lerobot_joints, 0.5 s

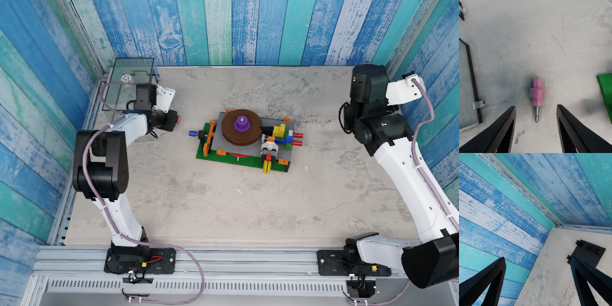R joints 16 70 71 -25 50 63, 365 -333 358, 78 -57 -26, -57 -47 -68, 68. L joints -2 106 65 -11 10 13, 464 260 70, 61 -19 -77, -30 -95 0, 41. Camera -177 29 949, 49 2 -87, 2 -100 -2
{"right_j1.pos": 15.8, "right_j2.pos": 70.2, "right_j3.pos": 71.5, "right_j4.pos": -24.8, "right_j5.pos": 49.7, "right_j6.pos": 62.9, "right_grip.pos": 75, "left_j1.pos": -2.4, "left_j2.pos": 105.6, "left_j3.pos": 64.9, "left_j4.pos": -10.6, "left_j5.pos": 9.6, "left_j6.pos": 13.2, "left_grip.pos": 46}

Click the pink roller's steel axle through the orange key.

{"right_j1.pos": 15.8, "right_j2.pos": 70.2, "right_j3.pos": 71.5, "right_j4.pos": -24.8, "right_j5.pos": 49.7, "right_j6.pos": 62.9, "right_grip.pos": 75, "left_j1.pos": -2.0, "left_j2.pos": 108.1, "left_j3.pos": 63.2, "left_j4.pos": -4.2, "left_j5.pos": 11.8, "left_j6.pos": 14.7, "left_grip.pos": 47}
